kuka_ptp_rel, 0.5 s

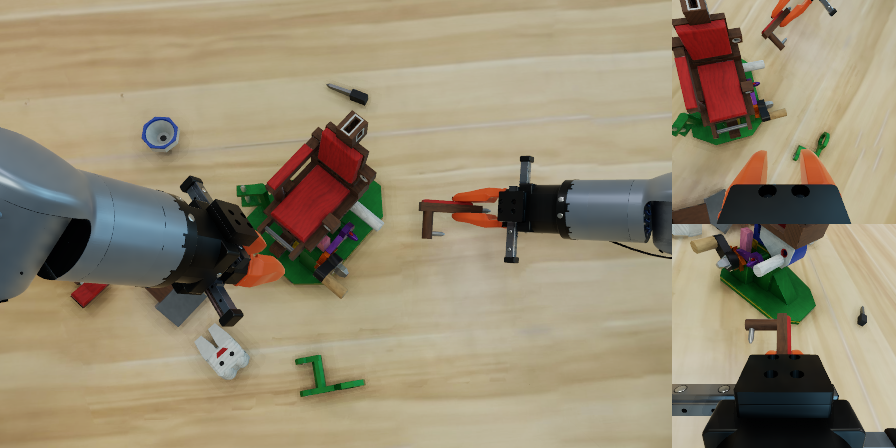R joints 10 115 -39 -21 44 -65, 363 -170 64, 28 76 -58, 95 -14 28, 14. L joints -44 106 -107 67 -16 11, 269 54 254, 8 -47 -88, -86 -48 18, 23. Camera 138 1 756, 30 -2 -95, -8 -100 0

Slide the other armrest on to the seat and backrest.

R: PTP_REL {A1 0.93, A2 -1.44, A3 4.10, A4 -7.01, A5 0.25, A6 -1.80}
R: GRIP(0.0)
L: PTP_REL {A1 -0.84, A2 -3.96, A3 5.27, A4 -3.53, A5 -3.36, A6 1.93}
L: GRIP(24.0)
